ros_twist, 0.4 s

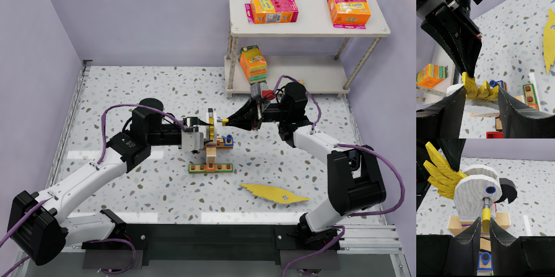R 307 -52 230, -4 100 -1, 100 4 3, 10. L 242 9 265, 16 -96 -23, -83 -1 -56, 43. Camera -170 15 961, 49 0 -87, 0 -100 1

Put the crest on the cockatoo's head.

right_twist: {linear: {x: -0.001, y: 0.005, z: 0.001}, angular: {x: 0.00, y: 0.00, z: 0.00}}
right_gripper: {position: 0.000}
left_twist: {linear: {x: 0.000, y: 0.000, z: 0.000}, angular: {x: 0.00, y: 0.00, z: 0.00}}
left_gripper: {position: 0.000}
